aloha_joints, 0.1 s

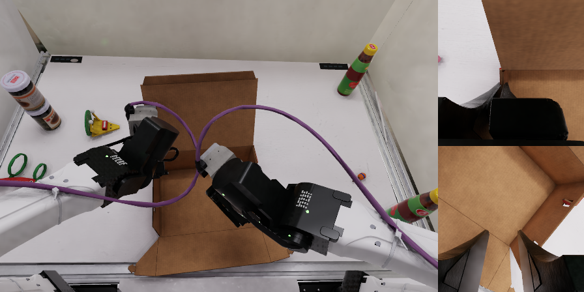R joints 60 74 56 -34 18 6, 200 -54 138, 55 34 -76, 69 -70 18, 37. L joints -40 83 54 -26 -29 -36, 305 140 103, 69 7 -72, 10 -100 0, 5. Camera -1 5 702, 51 -4 -86, -2 -100 4
[-0.695, 1.449, 0.944, -0.458, -0.511, -0.625, 0.06, 1.053, 1.299, 0.983, -0.600, 0.314, 0.104, 0.42]

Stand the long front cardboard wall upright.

[-0.695, 1.449, 0.944, -0.458, -0.511, -0.625, 0.00, 1.160, 1.253, 0.901, -0.589, 0.276, -0.045, 0.48]
